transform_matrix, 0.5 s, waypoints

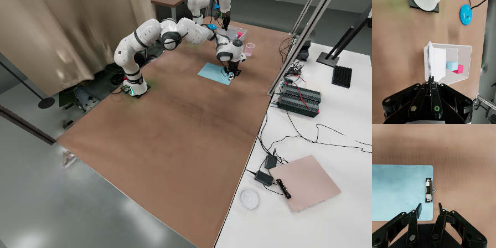R 637 -24 60, 0 30 -95, 100 4 1, 52. L 366 448 206, 6 45 -89, 7 89 45, 2. Camera 857 -1151 898, -30 48 -82, 86 51 -1
right matrix: -0.047 0.999 0.000 0.637 0.951 0.045 0.305 -0.024 0.304 0.015 -0.952 0.060; gripper: 0.052
left matrix: -0.995 0.073 0.062 0.366 0.093 0.890 0.446 0.448 -0.023 0.450 -0.893 0.206; gripper: 0.002

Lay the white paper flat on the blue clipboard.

right matrix: -0.032 0.999 -0.014 0.598 0.921 0.035 0.388 -0.093 0.388 -0.001 -0.922 0.163; gripper: 0.053
left matrix: -0.994 0.102 0.039 0.360 0.109 0.917 0.383 0.447 0.003 0.385 -0.923 0.288; gripper: 0.000
